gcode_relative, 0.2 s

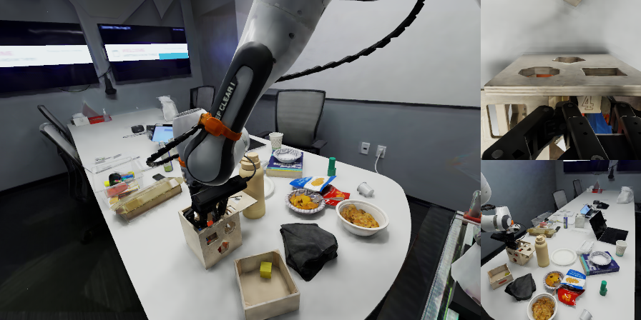R 539 264 111, -3 0 -100, 5 100 0, 29. Camera 108 469 542, 71 -56 -42, -65 -76 -9

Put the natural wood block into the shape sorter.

G91 G1 X0.0 Y0.0 Z0.3 A0.2 B0.0 C0.1 S41.9
